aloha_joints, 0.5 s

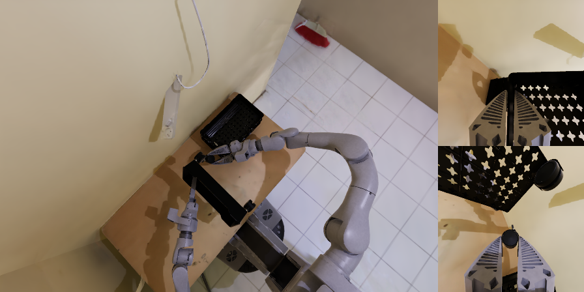R joints 29 -74 -143 -96 38 33 7, 569 -153 221, 53 74 -41, 81 -31 50, 43. L joints 65 51 27 -112 -124 21 9, 552 -7 237, 59 -76 -25, 0 -31 95, 17. Camera 400 -34 1366, 16 -16 -97, -72 -69 -1
[1.135, 0.883, 0.478, -1.951, -2.170, 0.359, 0.161, 0.15, 0.502, -1.288, -2.497, -1.676, 0.657, 0.570, 0.118, 0.36]

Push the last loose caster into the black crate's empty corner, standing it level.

[1.135, 0.883, 0.478, -1.951, -2.170, 0.359, 0.161, 0.00, 0.495, -1.239, -2.488, -1.783, 0.648, 0.483, 0.024, 0.17]
